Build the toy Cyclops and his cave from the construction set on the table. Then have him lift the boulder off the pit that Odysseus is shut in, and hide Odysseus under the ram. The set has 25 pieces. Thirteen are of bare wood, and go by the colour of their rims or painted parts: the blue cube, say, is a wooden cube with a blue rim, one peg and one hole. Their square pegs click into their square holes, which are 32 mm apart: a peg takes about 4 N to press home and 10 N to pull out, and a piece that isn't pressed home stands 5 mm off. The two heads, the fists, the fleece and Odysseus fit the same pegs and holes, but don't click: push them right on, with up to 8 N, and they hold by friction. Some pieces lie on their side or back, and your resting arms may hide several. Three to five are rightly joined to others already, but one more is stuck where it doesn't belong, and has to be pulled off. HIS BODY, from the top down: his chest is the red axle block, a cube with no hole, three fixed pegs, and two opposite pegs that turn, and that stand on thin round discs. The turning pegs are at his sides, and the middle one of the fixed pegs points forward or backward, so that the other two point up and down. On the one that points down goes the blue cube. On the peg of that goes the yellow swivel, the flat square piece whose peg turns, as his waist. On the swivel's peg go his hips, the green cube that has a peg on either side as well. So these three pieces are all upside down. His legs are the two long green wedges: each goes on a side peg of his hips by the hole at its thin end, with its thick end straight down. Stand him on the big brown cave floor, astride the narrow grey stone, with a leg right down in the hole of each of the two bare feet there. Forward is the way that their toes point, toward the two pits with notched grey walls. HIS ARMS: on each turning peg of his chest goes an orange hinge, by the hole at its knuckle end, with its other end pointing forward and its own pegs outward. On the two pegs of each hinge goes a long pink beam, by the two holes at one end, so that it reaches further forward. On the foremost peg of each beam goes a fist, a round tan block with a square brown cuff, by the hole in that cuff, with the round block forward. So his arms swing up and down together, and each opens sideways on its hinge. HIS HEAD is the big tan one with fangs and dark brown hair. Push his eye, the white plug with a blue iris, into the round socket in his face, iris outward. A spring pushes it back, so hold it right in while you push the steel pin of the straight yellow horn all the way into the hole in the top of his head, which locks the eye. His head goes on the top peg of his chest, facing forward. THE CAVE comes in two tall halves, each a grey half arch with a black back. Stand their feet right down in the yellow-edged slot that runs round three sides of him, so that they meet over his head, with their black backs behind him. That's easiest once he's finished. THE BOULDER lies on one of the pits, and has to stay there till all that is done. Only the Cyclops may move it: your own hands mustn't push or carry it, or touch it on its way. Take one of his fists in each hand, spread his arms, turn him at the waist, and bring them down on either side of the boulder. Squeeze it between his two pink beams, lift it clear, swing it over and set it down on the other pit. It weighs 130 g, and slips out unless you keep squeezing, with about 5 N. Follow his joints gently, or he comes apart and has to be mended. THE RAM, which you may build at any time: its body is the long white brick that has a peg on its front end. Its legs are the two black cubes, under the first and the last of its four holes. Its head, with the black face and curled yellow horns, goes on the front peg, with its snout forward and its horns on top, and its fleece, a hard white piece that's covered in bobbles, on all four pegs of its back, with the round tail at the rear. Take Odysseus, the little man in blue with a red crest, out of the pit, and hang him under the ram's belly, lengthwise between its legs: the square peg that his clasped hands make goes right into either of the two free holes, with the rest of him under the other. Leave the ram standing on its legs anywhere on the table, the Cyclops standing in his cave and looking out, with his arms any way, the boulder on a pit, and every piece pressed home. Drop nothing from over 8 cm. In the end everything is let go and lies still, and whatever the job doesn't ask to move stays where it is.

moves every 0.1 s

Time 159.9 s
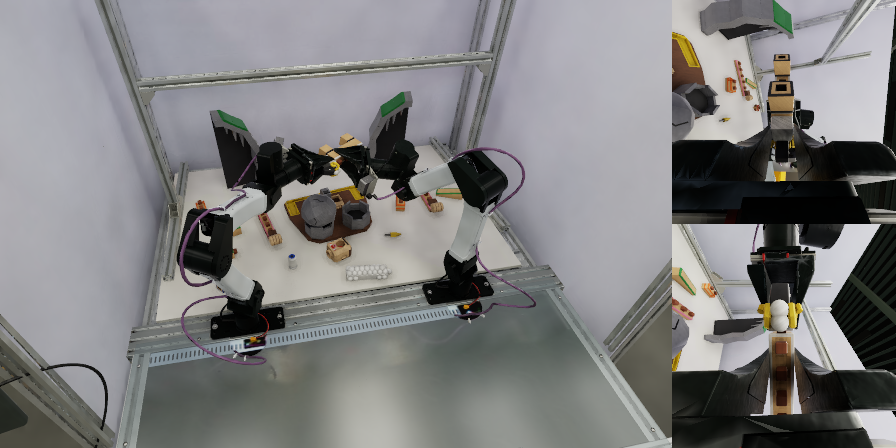C543 R497673505402482492518402494031 L495673500566506575518402492030

R498501496
R498501497
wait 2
R496500484503492499490 L501503504
R493499470504486498490 L502504507499498501490
R490498457506480497490 L502505510499497501490
R487497443508474496490 L502507513499496501490
R488497444508475496490 L503505512499497501490
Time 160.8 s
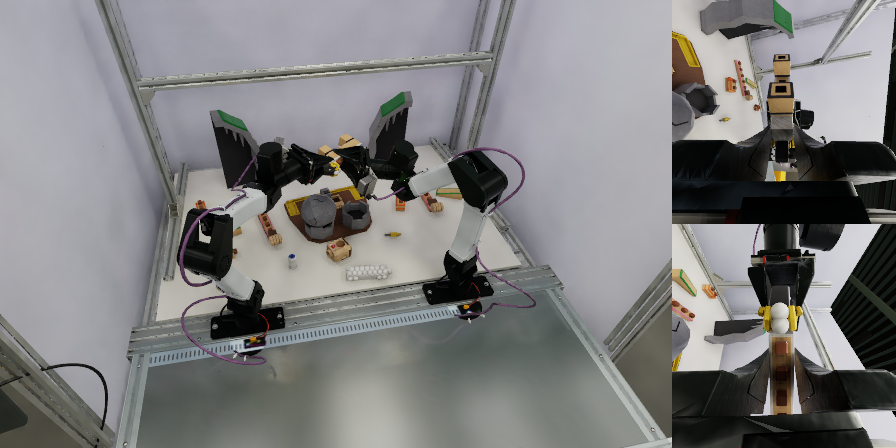C543 R496673505402483491518402495031 L495673500566506575518402492030

R488497445508475497490 L502502510500497500490
R489496445508475497490 L502500510
R489496445508475497490 L502500510501497500490
R491496457507480498490 L502499507
R493497466506484498490 L502498505501499500490
R494497473505487498490 L501497503
R494497473505487498490 L501497503
R495497478504489498490 L501498503
R496497483504491498490 L501500503501500500490
R496498486504493498490 L501500503
R497498489503494498490 L501500502
R498498492503495498490 L501500502
R498498494502496498490 L501500501
R499498497502497499490 L501499501
R499498500502499499490 L500499500
R499498500502498499490
R499498499502498499490
R499498499502498499490
R499498499502498499490
R499498499502498499490
R499498499502498499490
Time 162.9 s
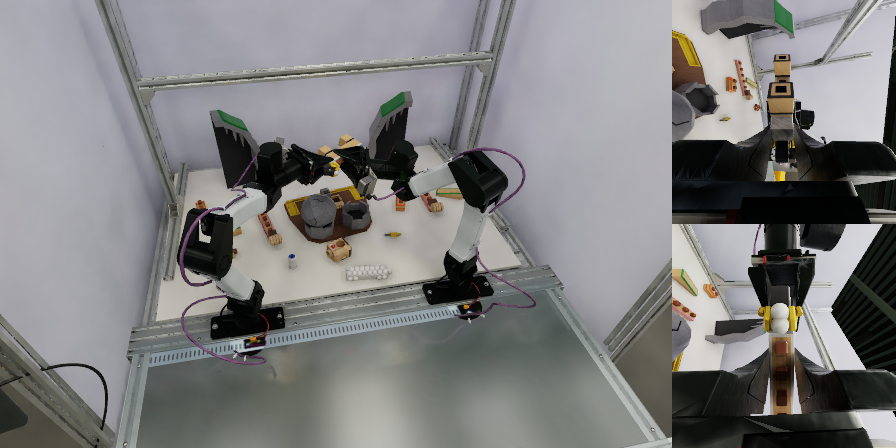C543 R496674505402483492517402495031 L495673500566506575518402493030

R499498499502498499490
R499498499502498499490
R500498499
R500499498
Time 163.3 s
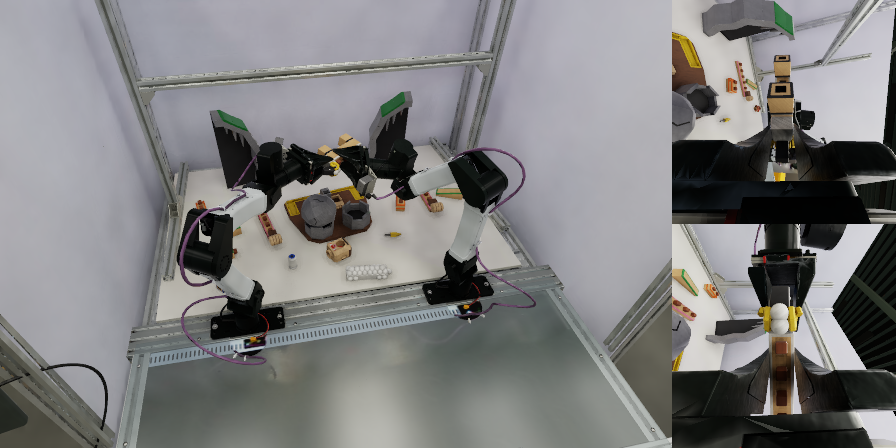C543 R496673505402484491517402495031 L495673500565506576518402493030

R500499498
R500499498
R500499498
R500499498 L501500499500501500518
R500499498 L502500499500501500518
R500499498 L501500499500501500517
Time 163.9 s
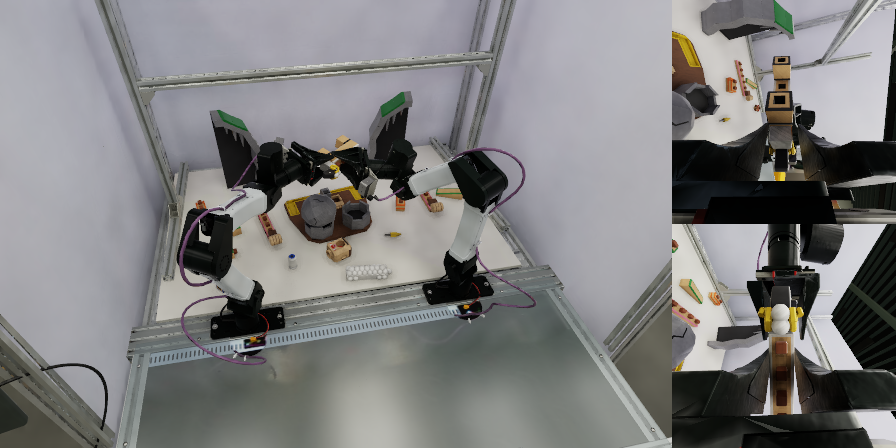C543 R495674501403485483516401494031 L495673500566506575518402493046

R503498508501504500490
R507497520500510501490
R506497519499510501490
R506497519498510502490
